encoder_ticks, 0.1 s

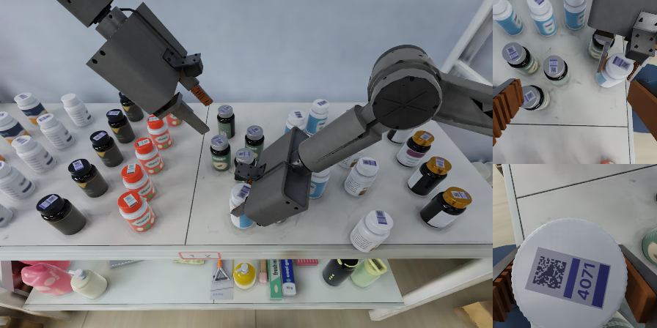R joints 28 77 -79 106 60 -11, 424 10 84, 14 56 -82, 97 -25 0, 50. L joints -50 81 -51 -135 86 37, 497 73 226, 2 -57 -82, -100 -3 0, 66. Base. Head 0 49. Camera 185 1 453, 66 0 -75, 1 -100 0
2366,2923,1150,3257,2729,1922,50,1484,2971,1467,508,3025,2473,66,0,0,2048,2048,2602

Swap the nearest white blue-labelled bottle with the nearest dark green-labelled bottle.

2350,2922,1145,3242,2722,1924,37,1484,2971,1467,508,3025,2473,66,0,0,2048,2048,2602
